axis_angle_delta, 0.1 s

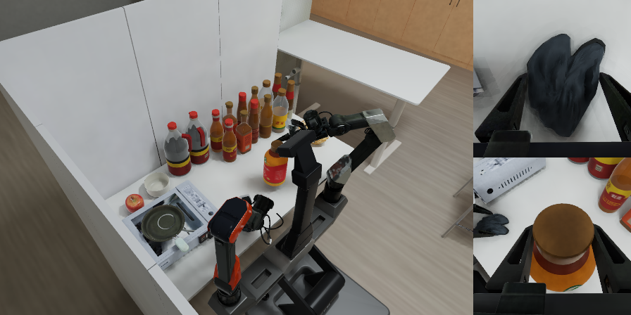R 199 -138 243, 63 62 -46, 70 -71 0, 52. L 148 99 19, 55 -29 -78, -46 -89 0, 71. Camera -372 650 1154, 50 -49 -71, -70 -72 0

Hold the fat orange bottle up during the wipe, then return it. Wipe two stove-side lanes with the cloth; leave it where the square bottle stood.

right position: 0.1 -0.1 0.7; rotation: 0.69 -0.72 0.04 1.4; gripper: 1.1
left position: -0.2 0.3 -0.5; rotation: 0.86 0.45 -0.25 1.8; gripper: 2.9
